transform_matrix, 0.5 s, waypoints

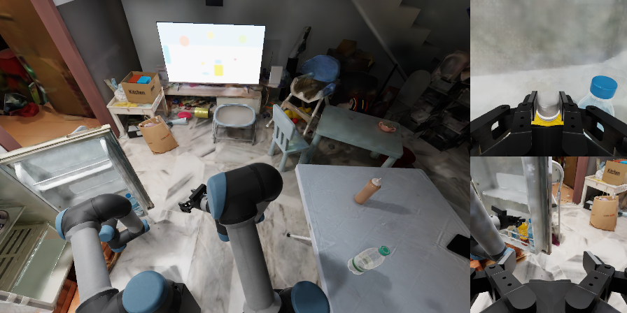R 437 246 774, 44 77 -47, 87 -50 0, 85. L 539 760 498, 88 32 -35, 35 -94 2, 27. Camera -115 -9 1678, 69 2 -72, 5 -100 3
right matrix: 0.233 0.866 0.442 0.437 0.403 -0.500 0.767 0.246 0.885 -0.001 -0.465 0.774; gripper: 0.085
left matrix: 0.322 0.353 0.879 0.539 0.139 -0.936 0.324 0.760 0.936 0.018 -0.350 0.498; gripper: 0.027

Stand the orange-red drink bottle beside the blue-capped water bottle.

right matrix: 0.635 0.535 0.557 0.484 0.230 -0.820 0.524 0.143 0.737 -0.205 -0.644 0.794
left matrix: 0.320 0.351 0.880 0.541 0.137 -0.936 0.324 0.759 0.937 0.017 -0.348 0.495; gripper: 0.000
